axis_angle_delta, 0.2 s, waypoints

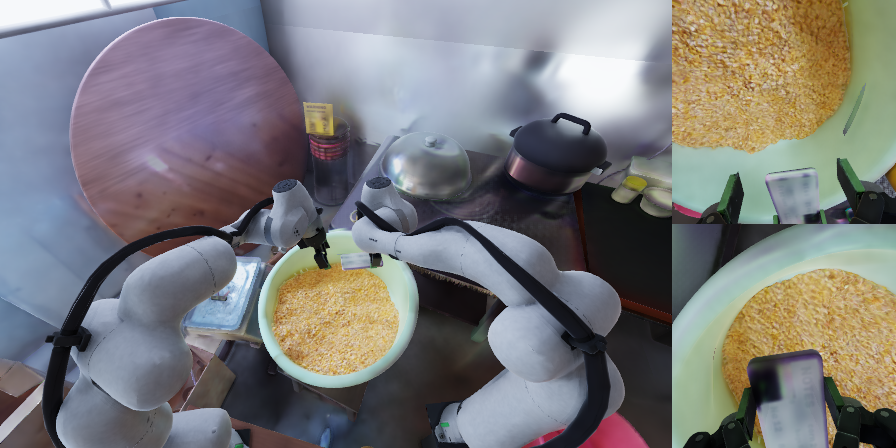R 481 -153 704, 0 -1 -100, -100 0 0, 66. L 480 4 729, -1 -28 -96, 100 -1 0, 87. Camera -107 -1 1517, 69 -3 -73, -8 -100 -3

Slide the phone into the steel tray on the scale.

right position: -0.1 1.3 0.1; rotation: 0.17 0.64 -0.75 0.2; gripper: 2.5
left position: 0.2 -0.6 0.0; rotation: 0.92 -0.17 -0.35 0.1; gripper: 8.7
